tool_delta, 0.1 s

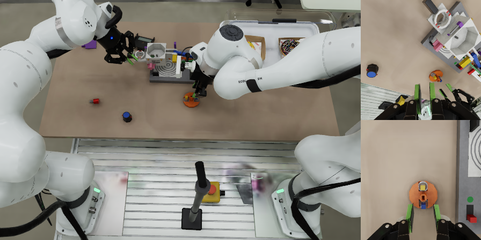R 57 972 570, -26 97 1, 3 0 100, 38. L -179 850 631, 43 90 -2, 65 -30 70, 18. Camera 1051, 0 91 42, 100 0 0

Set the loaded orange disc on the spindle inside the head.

R501499502500500500499 L500499500500500500501
